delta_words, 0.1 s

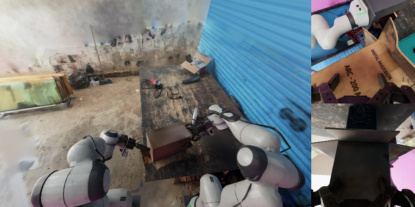R 205 872 488, -85 45 -29, 35 7 -93, 88. L -62 871 383, 93 30 -19, -19 87 45, 88. Camera 1149, -1 72 70, 100 2 0

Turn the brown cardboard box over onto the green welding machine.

R left 25 up 6 near 1 tipnear 1 ccw 3 tipleft 2 L right 13 up 7 away 9 cw 2 tipright 1 open 1
